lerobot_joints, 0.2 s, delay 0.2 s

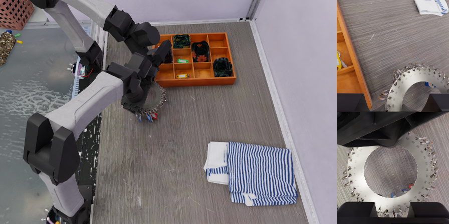R joints 58 109 91 -57 -2 -8, 201 17 93, 10 24 -97, 91 -40 0, 13. L joints -25 74 48 -29 11 -7, 252 149 89, 43 -40 -81, -41 -88 22, 26. Camera 291 -361 832, 3 45 -89, 100 -7 0
{"right_j1.pos": 58.0, "right_j2.pos": 109.4, "right_j3.pos": 91.5, "right_j4.pos": -57.2, "right_j5.pos": -2.5, "right_j6.pos": -8.0, "right_grip.pos": 18, "left_j1.pos": -24.6, "left_j2.pos": 73.8, "left_j3.pos": 48.1, "left_j4.pos": -29.3, "left_j5.pos": 10.7, "left_j6.pos": -7.1, "left_grip.pos": 36}

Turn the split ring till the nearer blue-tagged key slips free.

{"right_j1.pos": 58.0, "right_j2.pos": 109.4, "right_j3.pos": 91.5, "right_j4.pos": -57.2, "right_j5.pos": -2.4, "right_j6.pos": -8.0, "right_grip.pos": 0, "left_j1.pos": -24.4, "left_j2.pos": 73.7, "left_j3.pos": 47.8, "left_j4.pos": -29.3, "left_j5.pos": 10.7, "left_j6.pos": -6.9, "left_grip.pos": 0}
